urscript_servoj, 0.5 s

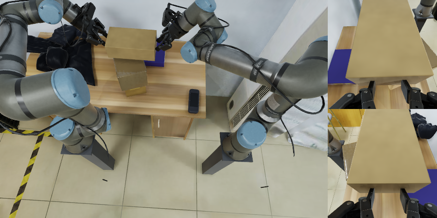R joints -39 -91 -106 -41 112 -30, 407 16 322, 3 64 -77, 100 -5 0, 51. L joints -71 -79 -105 -102 54 117, 419 270 322, -3 -64 -77, -100 5 0, 50. Camera -306 -23 1065, 44 0 -90, 4 -100 2
servoj([-0.6878, -1.5920, -1.8445, -0.7168, 1.9606, -0.5319]) # right
rq_move(107) # right
servoj([-1.2330, -1.3716, -1.8410, -1.7769, 0.9509, 2.0363]) # left
rq_move(109) # left

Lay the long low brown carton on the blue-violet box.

servoj([-0.7489, -1.6443, -1.7846, -0.7442, 1.9944, -0.5895]) # right
rq_move(108) # right
servoj([-1.2787, -1.4509, -1.7806, -1.7272, 0.9355, 1.9859]) # left
rq_move(108) # left
